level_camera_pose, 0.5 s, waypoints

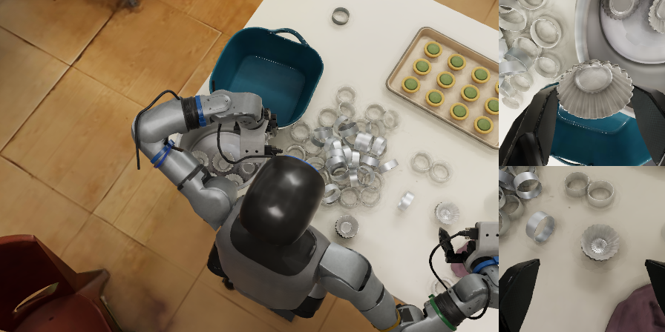R 457 1065 219, -5 62 78, 100 7 1, 82. L 23 1020 431, 16 98 10, -98 15 9, 53. Camera 1183, 0 94 33, 100 0 0
R614766305495562578600507501082 L506755358516598510402515509053

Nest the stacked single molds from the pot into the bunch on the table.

L551758339509599505404507528012
